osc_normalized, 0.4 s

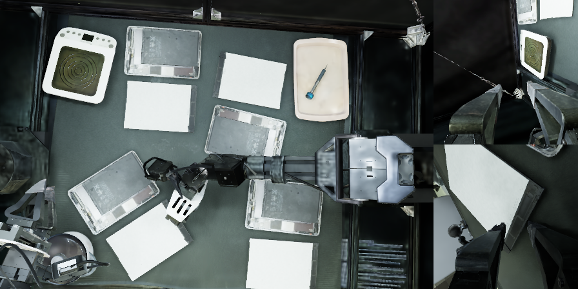R -126 46 21, -57 37 -73, 59 -43 -68, 24. L -36 268 255, 89 -20 -42, -41 9 -91, 28. Camera 6 -12 840, 7 -6 -100, 0 -100 6

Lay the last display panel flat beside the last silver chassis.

[0.055, -0.036, 0.025, -0.159, -0.234, -0.008, 0.20, 0.000, 0.000, 0.000, 0.000, 0.000, 0.000, 0.06]
